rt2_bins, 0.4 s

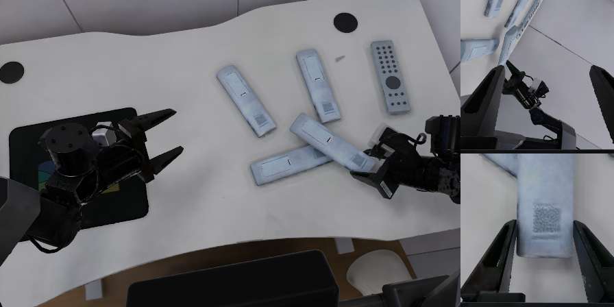R 284 -296 51, 44 45 -77, 70 -71 -2, 49. L 366 61 150, 46 -84 -30, 54 -1 84, 75. Camera 102 -1 778, 32 -5 -95, -15 -99 0

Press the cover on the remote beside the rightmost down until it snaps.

0 119 91 129 129 128 125 158 135 128 137 102 117 131 47
